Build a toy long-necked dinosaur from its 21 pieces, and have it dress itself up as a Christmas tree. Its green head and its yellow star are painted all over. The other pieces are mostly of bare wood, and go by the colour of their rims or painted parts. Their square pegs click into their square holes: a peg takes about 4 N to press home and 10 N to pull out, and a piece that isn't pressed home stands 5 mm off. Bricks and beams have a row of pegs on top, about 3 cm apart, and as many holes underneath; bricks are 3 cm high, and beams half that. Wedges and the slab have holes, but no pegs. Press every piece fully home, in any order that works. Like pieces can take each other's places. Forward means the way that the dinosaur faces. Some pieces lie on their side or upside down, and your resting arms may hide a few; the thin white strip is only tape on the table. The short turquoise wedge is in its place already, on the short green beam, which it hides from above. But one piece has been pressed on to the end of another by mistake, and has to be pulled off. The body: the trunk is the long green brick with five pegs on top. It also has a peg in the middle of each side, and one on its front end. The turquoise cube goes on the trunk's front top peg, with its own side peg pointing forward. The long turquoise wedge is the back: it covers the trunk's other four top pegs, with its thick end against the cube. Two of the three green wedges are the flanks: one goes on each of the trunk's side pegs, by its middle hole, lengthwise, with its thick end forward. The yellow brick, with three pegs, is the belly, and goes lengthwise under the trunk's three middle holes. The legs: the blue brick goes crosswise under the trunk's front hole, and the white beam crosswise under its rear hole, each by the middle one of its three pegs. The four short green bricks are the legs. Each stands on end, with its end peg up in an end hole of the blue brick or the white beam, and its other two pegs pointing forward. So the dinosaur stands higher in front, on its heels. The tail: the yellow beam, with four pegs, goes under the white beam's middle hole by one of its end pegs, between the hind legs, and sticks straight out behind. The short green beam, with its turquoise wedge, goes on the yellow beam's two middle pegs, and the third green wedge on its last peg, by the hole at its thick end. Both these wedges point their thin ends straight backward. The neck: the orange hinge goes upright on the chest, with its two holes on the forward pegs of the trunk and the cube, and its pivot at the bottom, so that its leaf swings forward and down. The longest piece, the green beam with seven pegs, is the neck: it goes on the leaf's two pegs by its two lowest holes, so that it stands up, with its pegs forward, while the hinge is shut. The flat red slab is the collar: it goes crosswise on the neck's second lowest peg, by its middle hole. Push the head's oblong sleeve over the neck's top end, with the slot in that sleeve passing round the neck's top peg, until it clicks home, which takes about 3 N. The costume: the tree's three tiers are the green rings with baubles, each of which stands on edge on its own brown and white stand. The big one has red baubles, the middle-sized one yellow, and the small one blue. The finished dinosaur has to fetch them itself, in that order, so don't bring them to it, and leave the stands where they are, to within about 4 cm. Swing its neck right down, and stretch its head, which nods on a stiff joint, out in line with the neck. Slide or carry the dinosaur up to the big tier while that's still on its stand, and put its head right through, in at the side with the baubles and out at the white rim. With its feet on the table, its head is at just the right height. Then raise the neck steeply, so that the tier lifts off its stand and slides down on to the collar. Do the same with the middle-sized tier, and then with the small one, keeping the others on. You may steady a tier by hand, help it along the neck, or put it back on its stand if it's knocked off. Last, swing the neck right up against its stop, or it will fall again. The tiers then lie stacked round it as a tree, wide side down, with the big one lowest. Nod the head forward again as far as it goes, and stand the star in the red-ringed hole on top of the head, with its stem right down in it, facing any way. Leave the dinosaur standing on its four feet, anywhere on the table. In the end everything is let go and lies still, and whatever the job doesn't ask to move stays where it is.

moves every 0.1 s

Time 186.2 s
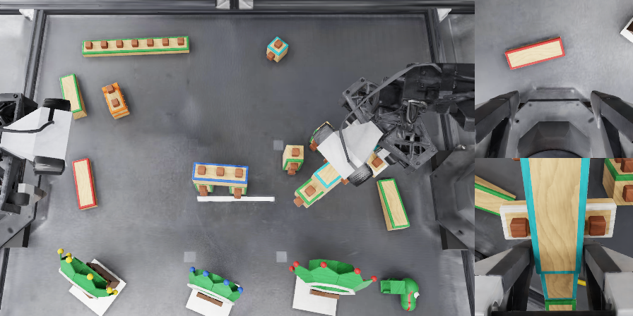C573 R554668306506600502438502579031 L430650291513599499498499400056

R494495500
R496497499
R498498499
hold
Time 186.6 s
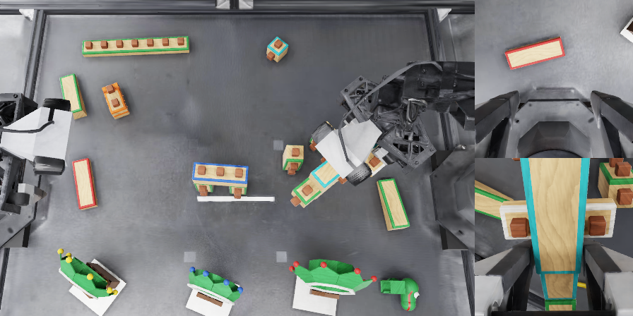C573 R553668306504600501438501579031 L430650291513599499498499400056

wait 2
R494502507
R490504511500499501490
R488504514
R493503512
